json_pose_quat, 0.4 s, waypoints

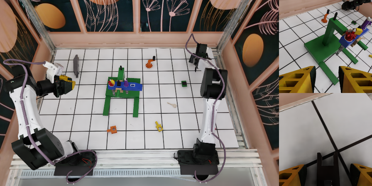R 627 -414 13, 65 -28 -71, -39 -92 0, 55. L 281 290 283, 54 -70 -47, -68 -69 25, 28. Camera -167 -5 967, 49 -1 -87, -1 -100 1
{"right": {"position": [0.627, -0.414, 0.013], "rotation": [0.078, 0.906, -0.186, 0.373], "gripper": 0.055}, "left": {"position": [0.281, 0.290, 0.283], "rotation": [0.291, 0.815, -0.265, 0.426], "gripper": 0.028}}

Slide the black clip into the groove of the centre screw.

{"right": {"position": [0.628, -0.414, 0.012], "rotation": [0.078, 0.904, -0.188, 0.375], "gripper": 0.013}, "left": {"position": [0.281, 0.289, 0.283], "rotation": [0.291, 0.814, -0.266, 0.426], "gripper": 0.029}}
